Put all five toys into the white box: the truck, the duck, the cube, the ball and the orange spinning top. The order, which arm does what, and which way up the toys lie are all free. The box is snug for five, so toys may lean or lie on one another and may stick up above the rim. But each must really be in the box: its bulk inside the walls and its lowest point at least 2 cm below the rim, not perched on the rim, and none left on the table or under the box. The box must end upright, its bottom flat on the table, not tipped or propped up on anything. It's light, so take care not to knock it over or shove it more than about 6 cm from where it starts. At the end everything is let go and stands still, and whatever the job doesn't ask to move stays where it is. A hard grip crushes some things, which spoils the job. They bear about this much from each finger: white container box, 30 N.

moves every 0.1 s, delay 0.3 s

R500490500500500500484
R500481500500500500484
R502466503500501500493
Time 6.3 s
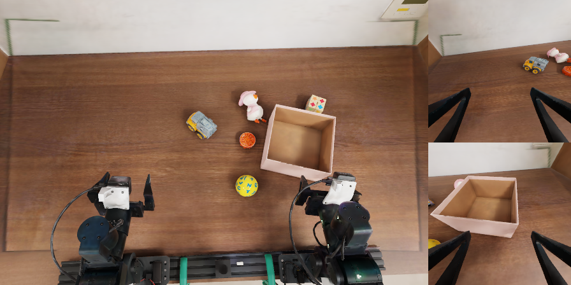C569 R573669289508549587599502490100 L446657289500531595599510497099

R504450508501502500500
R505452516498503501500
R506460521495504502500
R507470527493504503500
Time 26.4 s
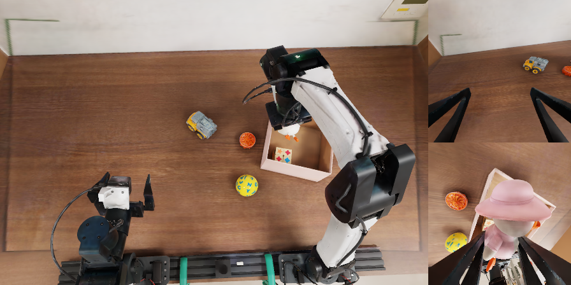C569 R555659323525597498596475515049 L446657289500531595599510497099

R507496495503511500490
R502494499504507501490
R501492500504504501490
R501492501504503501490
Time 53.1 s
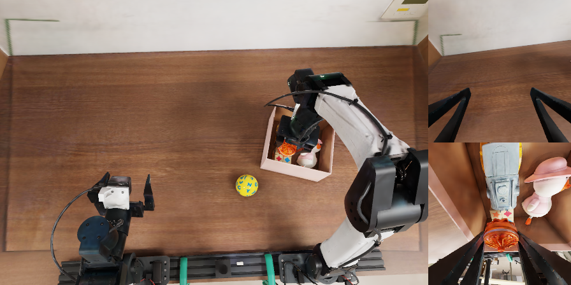C569 R553672312491598482594503467051 L446657289500531595599510497099

R499513495496499499490
R499513494496499499490
R499513494496499499490
R499512494495499499490
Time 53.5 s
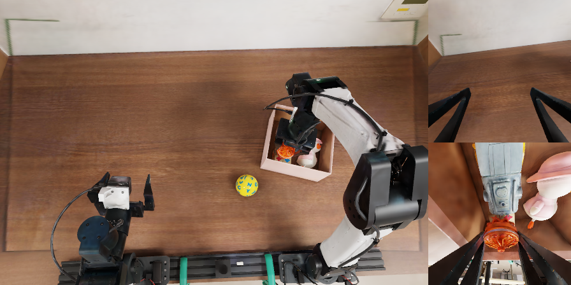C569 R553675311491598481594502466051 L446657289500531595599510497099

R499511494496499499490
R499510495496499499490
R499508496497499499490
R498505499
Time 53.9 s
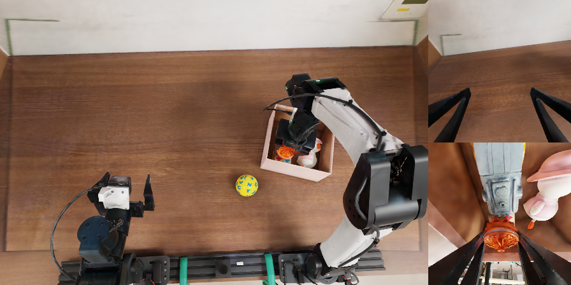C569 R553676311491598481594502466051 L446657289500531595599510497099

R498502499
hold
hold
hold
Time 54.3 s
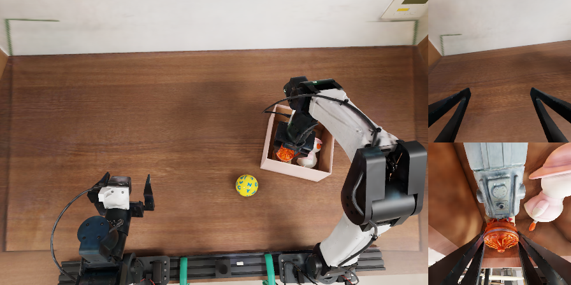C569 R553678310492597478594500467051 L446657289500531595599510497099

hold
R501500500500500500514
R501499500500500500512
R502489505503501501508
R503479510506501501500
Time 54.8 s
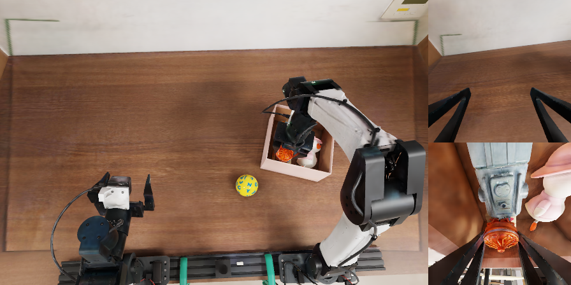C569 R553678310492597477594500467052 L446657289500531595599510497099

R504471512508501501500
R506463514509502501500
R499454510512498501500
R492448506515494501500
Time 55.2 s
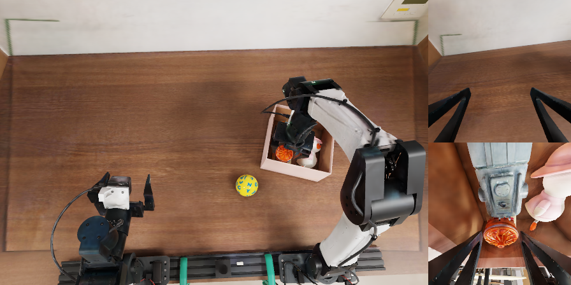C569 R553677310492597477594500467062 L446657289500531595599510497099

R486451493518488499500
R480458482520483497500
R472471468523476496500
R469482461525472495500
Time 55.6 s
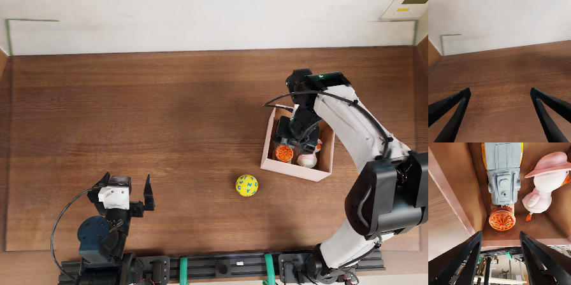C569 R551668310492598484595503469062 L446657289500531595599510497099

R466499456525469495500
R467511456526469496500
R474521463521473497500
R481524469517478498500
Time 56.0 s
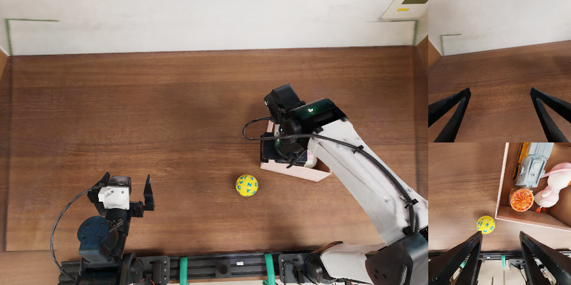C569 R539661299494600508600506497062 L446657289500531595599510497099

R490520482512486497500
R496516489508490497500
R500506498505495498500
R502499501504497499500
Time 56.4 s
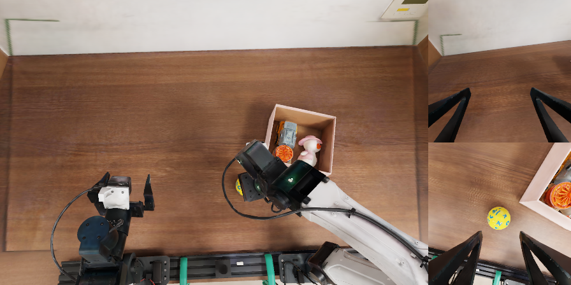C569 R527669286489596526596504529062 L446657289500531595599510497099

R501495503504498499500
R501495503504498500500
R501495503503499500500
R502495503503499500500
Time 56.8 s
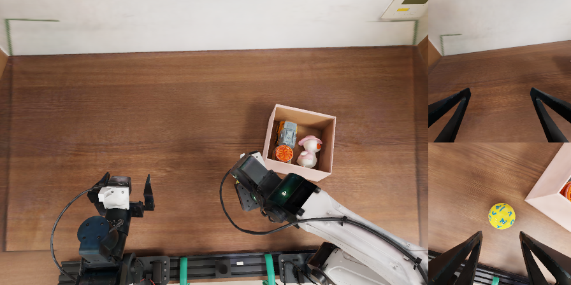C569 R526673284489595528594501533062 L446657289500531595599510497099

R501495502
R501496502
R501498501
hold
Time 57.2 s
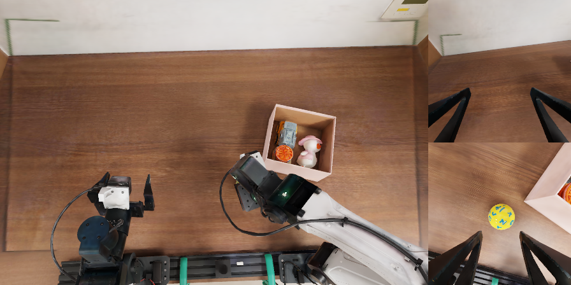C569 R526673284489595530594500534062 L446657289500531595599510497099

hold
R503507502499501499534
R505514504498502498534
R504524506498501498516
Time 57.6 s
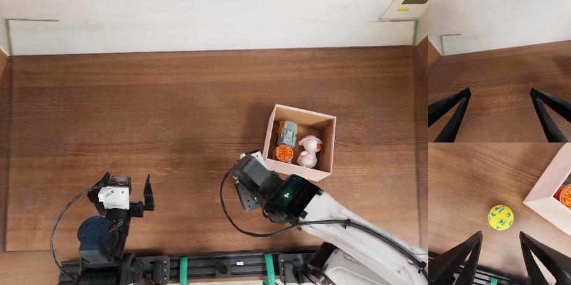C569 R526672284489594531594500535062 L446657289500531595599510497099

R504532508497501498500
R504537507497501497500
R503538506496501497500
R502534504496500498500
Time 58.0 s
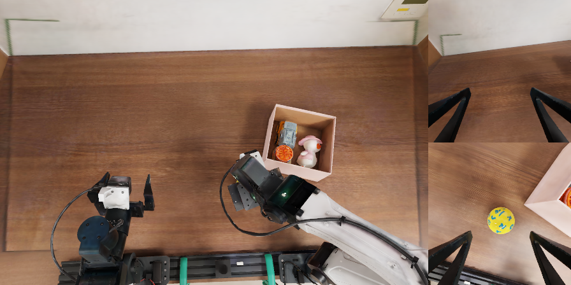C569 R526675286488594532594500535095 L446657289500531595599510497099

R502529502496501498500
R499519500498500500500
R496512500499499501500
R497507499
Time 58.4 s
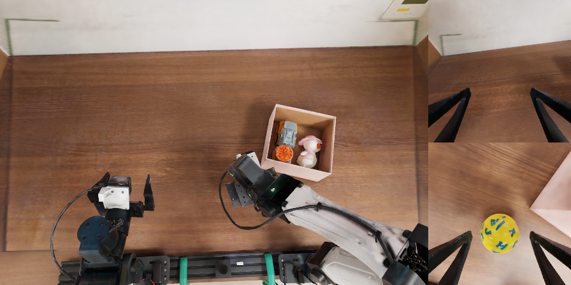C569 R526686289490594532594498535095 L446657289500531595599510497099

R499506499
R501506498
R500506498
R500506498
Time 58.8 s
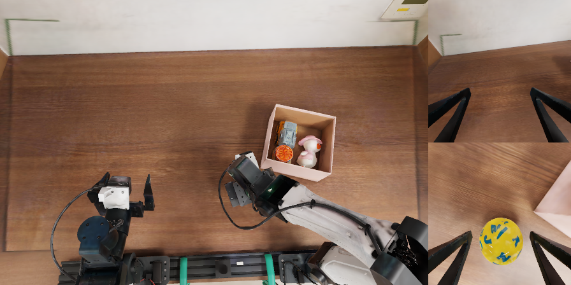C569 R525688290489594533594499535095 L446657289500531595599510497099

R500506498
R500505498
R499502499
hold
hold
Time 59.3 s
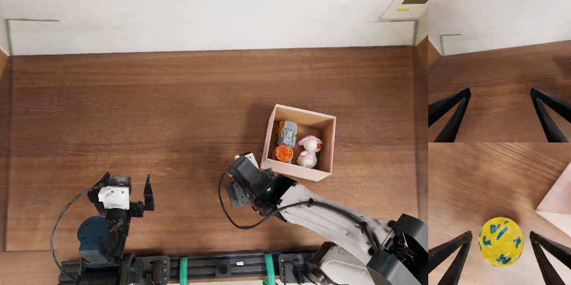C569 R525689290490594532594498535095 L446657289500531595599510497099

hold
hold
hold
R500500500500500500460
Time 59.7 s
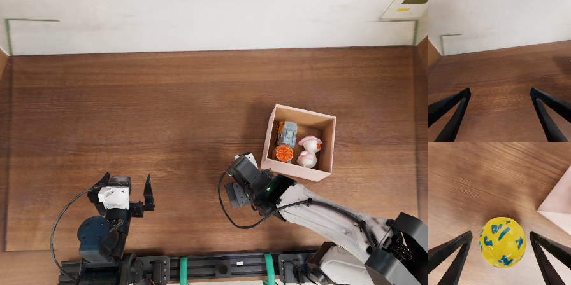C569 R524690289489594531593499536095 L446657289500531595599510497099

R500500500500500500460
R500500500500500500463
R500500500500500500479
R501500500500500500482
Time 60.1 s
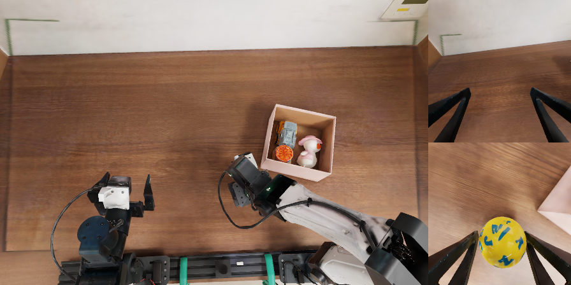C569 R524690289489594531593499536066 L446657289500531595599510497099

R500500500500500500482
R500500500500500500482
R496490501502499502490
R491479502503498504490
R492472500503498504490
R491465500504498504490
R491457500505497504490
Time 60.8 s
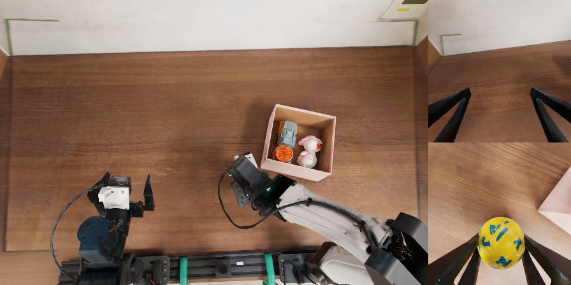C569 R525690289489595531593499536056 L446657289500531595599510497099

R493452500505496504490
R503442506506492501490
R512434512506488499490
R524434525506475492490
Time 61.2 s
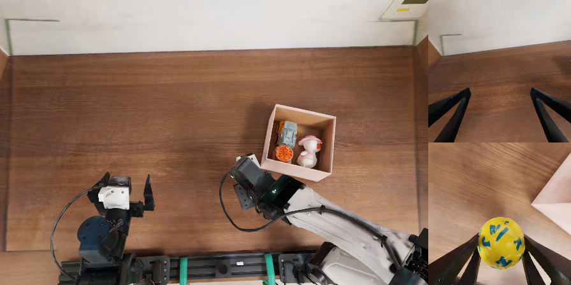C569 R526683286490595529593499537055 L446657289500531595599510497099

R534437535505465486490
R543449544503452482490
R548460550502444480490
R553479552499440480490
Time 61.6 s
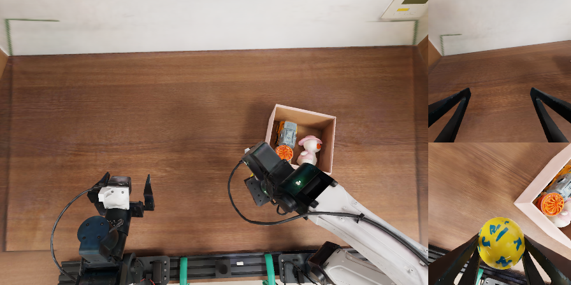C569 R534665288493596527587492548055 L446657289500531595599510497099

R554491551498439481490
R548501545497444484490
R541506539497450488490
R527507527498461492490
